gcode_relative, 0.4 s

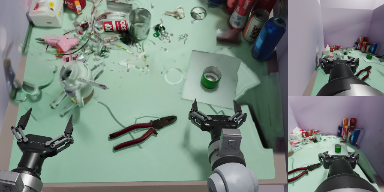R 476 -217 94, 88 -5 -48, -6 -100 0, 102. L 418 203 177, 95 -18 -26, -19 -98 1, 102. Camera 89 -17 1030, 39 -1 -92, -2 -100 0

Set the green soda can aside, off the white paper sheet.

T1 G91 G1 X8.6 Y-2.5 Z-7.1 A-0.1 B1.0 C-1.0 S101.8
